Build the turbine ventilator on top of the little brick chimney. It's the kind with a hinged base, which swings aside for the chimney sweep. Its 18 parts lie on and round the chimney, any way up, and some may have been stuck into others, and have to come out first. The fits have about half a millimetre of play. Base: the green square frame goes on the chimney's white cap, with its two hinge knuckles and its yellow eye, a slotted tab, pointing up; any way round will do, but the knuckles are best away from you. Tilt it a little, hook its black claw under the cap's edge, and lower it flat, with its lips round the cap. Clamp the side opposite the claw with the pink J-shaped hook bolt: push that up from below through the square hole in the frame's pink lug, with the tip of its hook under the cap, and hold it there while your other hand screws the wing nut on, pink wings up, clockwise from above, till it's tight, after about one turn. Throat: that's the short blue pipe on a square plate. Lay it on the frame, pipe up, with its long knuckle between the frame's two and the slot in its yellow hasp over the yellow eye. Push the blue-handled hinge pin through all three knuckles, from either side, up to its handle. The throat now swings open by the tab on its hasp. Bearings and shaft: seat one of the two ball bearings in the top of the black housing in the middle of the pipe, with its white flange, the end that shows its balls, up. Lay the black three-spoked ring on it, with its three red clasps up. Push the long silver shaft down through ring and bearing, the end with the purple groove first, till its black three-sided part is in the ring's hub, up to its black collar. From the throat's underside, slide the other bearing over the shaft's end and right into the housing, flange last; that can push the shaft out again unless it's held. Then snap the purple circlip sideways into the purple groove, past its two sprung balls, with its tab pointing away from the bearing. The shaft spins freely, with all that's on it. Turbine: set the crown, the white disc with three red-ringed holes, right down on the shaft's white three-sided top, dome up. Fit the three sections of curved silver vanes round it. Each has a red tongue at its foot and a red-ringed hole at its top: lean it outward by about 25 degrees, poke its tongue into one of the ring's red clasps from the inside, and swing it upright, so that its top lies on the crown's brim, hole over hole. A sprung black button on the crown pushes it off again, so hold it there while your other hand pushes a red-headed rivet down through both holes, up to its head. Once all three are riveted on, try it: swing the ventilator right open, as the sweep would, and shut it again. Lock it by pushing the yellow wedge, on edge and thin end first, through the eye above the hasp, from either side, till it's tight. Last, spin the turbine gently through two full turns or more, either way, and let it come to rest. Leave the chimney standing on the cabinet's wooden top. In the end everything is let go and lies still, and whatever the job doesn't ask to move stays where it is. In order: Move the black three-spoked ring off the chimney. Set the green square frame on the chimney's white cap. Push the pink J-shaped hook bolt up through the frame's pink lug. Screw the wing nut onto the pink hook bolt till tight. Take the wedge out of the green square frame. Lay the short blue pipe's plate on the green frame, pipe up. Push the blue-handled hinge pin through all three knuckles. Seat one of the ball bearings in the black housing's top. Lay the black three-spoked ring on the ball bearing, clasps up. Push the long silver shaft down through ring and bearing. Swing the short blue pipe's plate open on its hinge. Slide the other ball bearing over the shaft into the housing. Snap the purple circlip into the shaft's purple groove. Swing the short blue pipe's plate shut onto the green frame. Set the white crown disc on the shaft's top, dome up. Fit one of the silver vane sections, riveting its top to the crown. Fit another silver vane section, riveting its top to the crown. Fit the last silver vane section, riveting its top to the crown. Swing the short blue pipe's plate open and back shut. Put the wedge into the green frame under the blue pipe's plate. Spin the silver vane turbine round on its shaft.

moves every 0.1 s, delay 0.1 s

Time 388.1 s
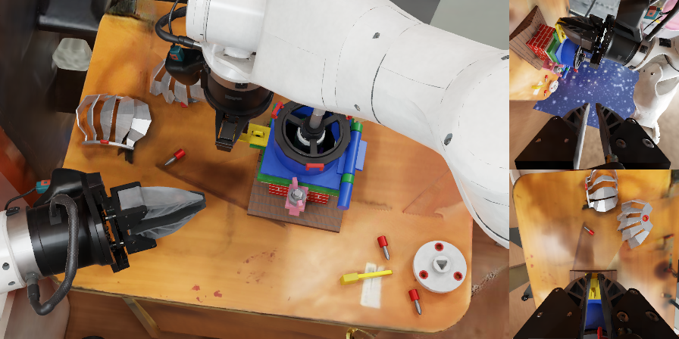C567 R495704350494600501522501598012e543606296 L487674315596503528495404528011e393616251

R498505500500500496490e481501496
R498506500499500496490
R499504501499500497490
R499505501500500497490
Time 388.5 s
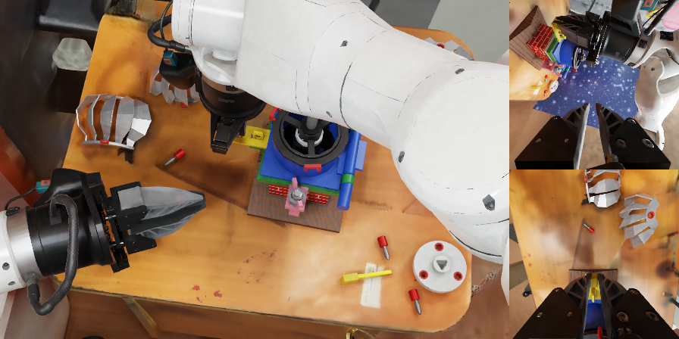C567 R495706350499600500522500597012e538607295 L487674315596503528495404528011e393616251

R499503501
R499502500
hold
hold
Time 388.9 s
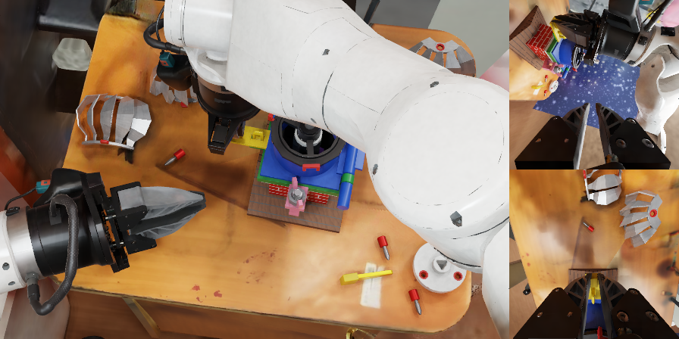C567 R495706350501600500522500597012e535608294 L487674315596503528495404528011e393616251

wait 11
R499501500500500500514
R499501500500500500512
R499502500500500501508
hold
hold
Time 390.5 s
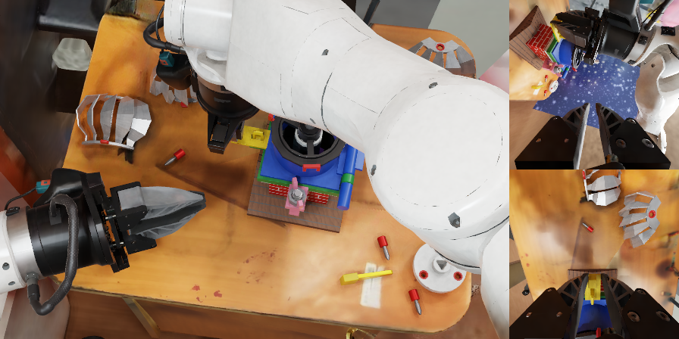C567 R495706351501600500522500597023e535608294 L487674315596503528495404528011e393616251

R498501498
R498495498
R499489499
R500474501500501500500
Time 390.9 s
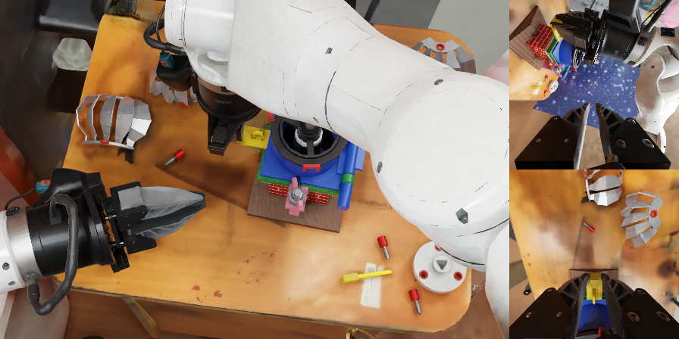C567 R495705350500600500522500597023e537605295 L487674315596503528495404528011e393616251

R501463500500502499500
R504454499500504499500
R507452496499507499500
R514452492499509498540
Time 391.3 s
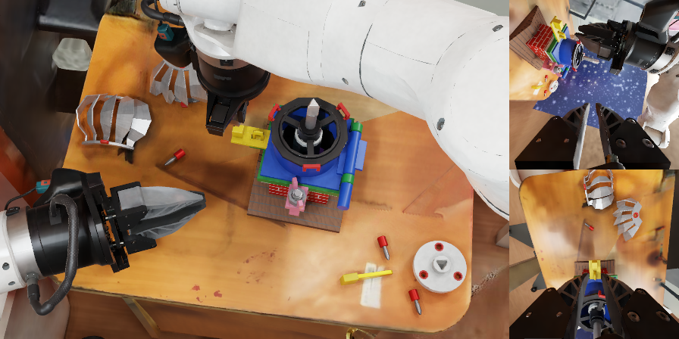C567 R497688349503600498530501595023e544592298 L487674315596503528495404528011e393616251

R519454488498510498540e510436499
R535459487499511495540
R543465488500512494525
R539477483499510496512
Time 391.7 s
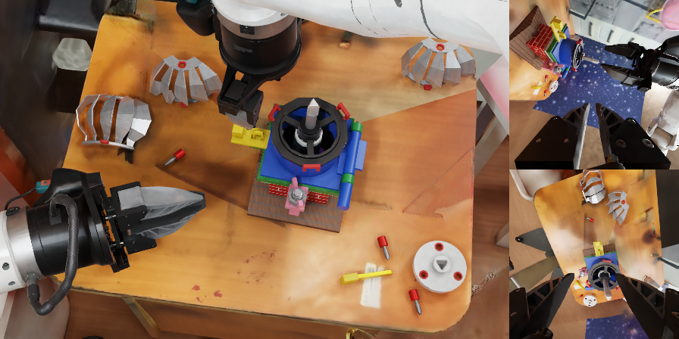C567 R507672342504600493546504589079e551572297 L487674315596503528495404528011e393616251

R535486484500508496500
R531491483499508497500e512474490
R530495483498508498500
R533499485499508497500
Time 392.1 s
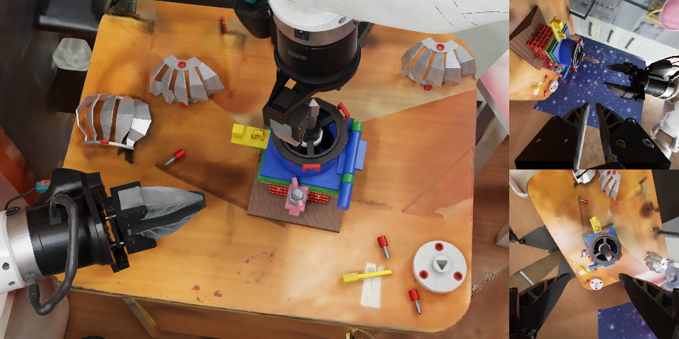C567 R520668335507599491557503582081e558560293 L487674315596503528495404528011e393616251

R531502483499508498500
R529507483498508498500e504485492
R530511483498508498500e498486493
R531512485499507497500
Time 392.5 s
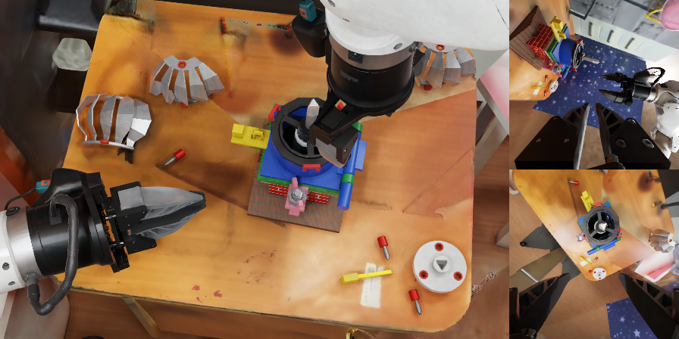C567 R532671328508599488567504575081e563556291 L487674315596503528495404528011e393616251

R529516485499507497500
R526520485498507498500
R525521485498507498500e496502501
R523525486498507498500e492504503
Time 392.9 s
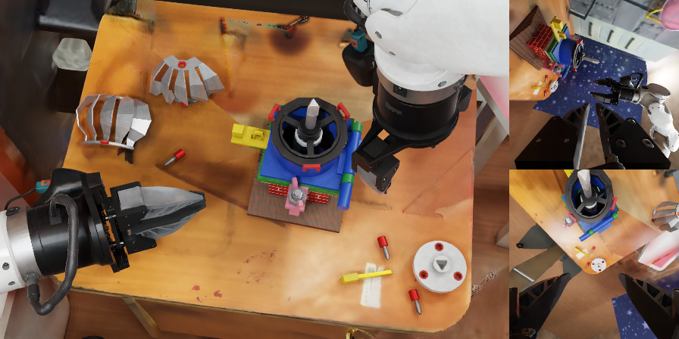C567 R543678322509599485574503567081e564556290 L487674315596503528495404528011e393616251

R522526487498507497500
R521528487498507498500
R517530489498506499500
R516533490498506498500
